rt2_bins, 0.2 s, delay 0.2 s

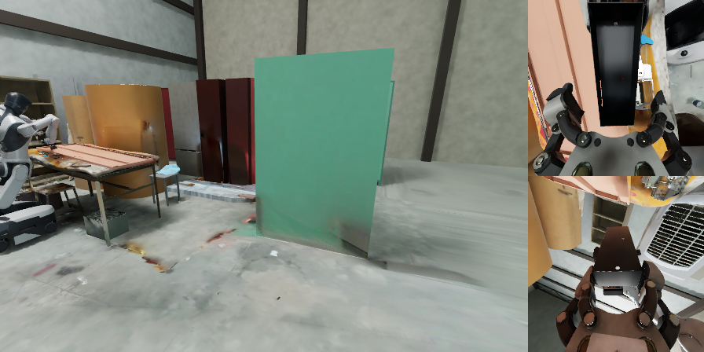R 359 192 200, 29 95 -13, -93 25 -26, 77. L 383 291 214, 8 -56 -82, -93 25 -26, 119. Camera -1482 -3700 657, 88 39 -28, 40 -92 0

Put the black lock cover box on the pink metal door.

0 128 128 128 128 128 128 178 128 126 125 129 128 128 31
